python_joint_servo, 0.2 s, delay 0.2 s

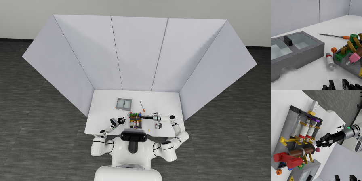R joints 23 92 -118 -55 131 64 128, 340 -71 202, 15 91 -39, -48 42 77, 26. L joints -1 -121 94 44 -114 -41 128, 354 142 30, 68 -54 -50, -62 -78 0, 23. Camera -82 -11 1504, 50 2 -87, 6 -100 1
right.servo_j([0.393, 1.601, -2.057, -0.958, 2.281, 1.124, 2.233])
right.gripper.move(0.026)
left.servo_j([-0.011, -2.116, 1.632, 0.775, -1.992, -0.720, 2.239])
left.gripper.move(0.023)

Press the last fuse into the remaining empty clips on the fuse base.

right.gripper.move(0.024)
left.servo_j([-0.070, -2.142, 1.634, 0.768, -1.984, -0.664, 2.208])
